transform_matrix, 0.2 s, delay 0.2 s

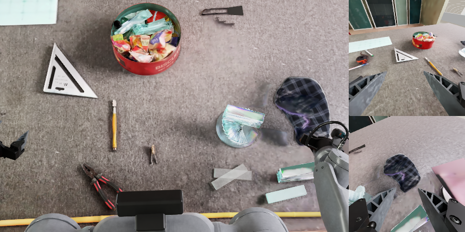R 325 -474 134, 59 -19 -79, -47 -87 -14, 48. L 355 397 217, 75 -31 -58, -38 -92 0, 83. Camera -66 -34 1376, 36 -1 -93, -3 -100 0
right matrix: 0.659 -0.466 0.590 0.325 -0.451 -0.873 -0.185 -0.474 0.602 -0.144 -0.785 0.134; gripper: 0.048
left matrix: 0.535 -0.382 0.754 0.355 -0.221 -0.924 -0.312 0.397 0.816 0.000 -0.579 0.217; gripper: 0.083

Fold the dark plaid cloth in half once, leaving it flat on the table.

right matrix: 0.548 -0.705 0.450 0.345 -0.660 -0.695 -0.285 -0.485 0.514 -0.141 -0.846 0.101; gripper: 0.033
